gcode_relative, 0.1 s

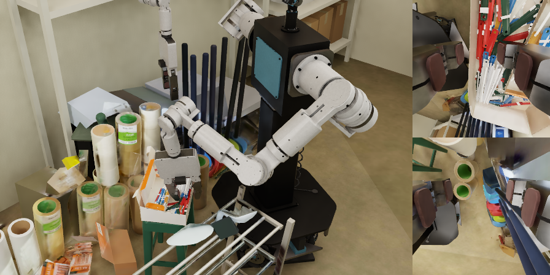R 352 -445 661, -2 0 -100, -2 -100 0, 101. L 441 77 470, -22 -21 -95, 91 -39 -13, 71. Camera 862 1478 1755, -28 -78 -56, -94 34 0

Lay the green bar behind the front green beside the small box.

T2 G91 G1 X0.0 Y0.5 Z-1.3 A0.0 B0.0 C0.0 S68.0
